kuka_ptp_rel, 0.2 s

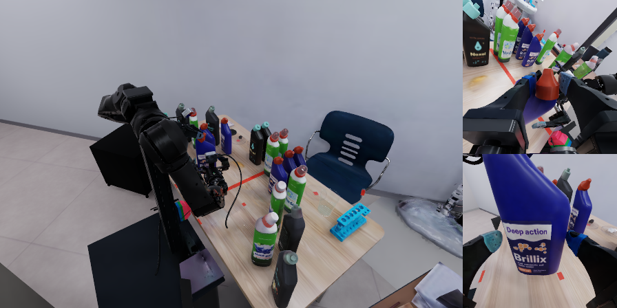R joints 20 20 -67 63 14 22 39, 232 98 151, 26 97 3, 97 -26 -1, 93. L joints 40 -60 -1 117 -67 -27 -3, 232 107 261, 63 -76 -15, -63 -62 47, 32. Camera -120 -639 784, 44 66 -60, 83 -55 0

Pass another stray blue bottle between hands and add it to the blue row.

R: PTP_REL {A1 0.23, A2 -1.22, A3 0.00, A4 -0.79, A5 -0.10, A6 -0.18, A7 -0.41}
R: GRIP(93.4)
L: PTP_REL {A1 0.00, A2 0.00, A3 0.01, A4 -0.05, A5 0.00, A6 0.00, A7 0.00}
L: GRIP(0.0)
